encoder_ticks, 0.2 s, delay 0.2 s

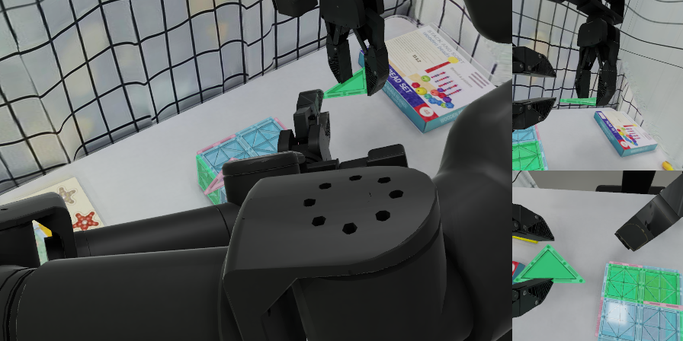R joints -90 -40 97 -103 -11 55 89, 415 -160 197, -30 -2 -95, 94 13 -30, 53. L joints -70 46 -114 -143 4 53 30, 377 -51 233, 69 -68 -25, -40 -7 -91, 31. Camera -108 381 872, 53 -36 -77, -56 -83 0
1026,1593,3154,873,1918,2679,3057,53,1247,2575,752,420,2095,2654,2389,31

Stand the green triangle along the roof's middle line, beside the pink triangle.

974,1623,3170,867,1843,2756,3043,43,1237,2528,734,414,2072,2702,2386,30
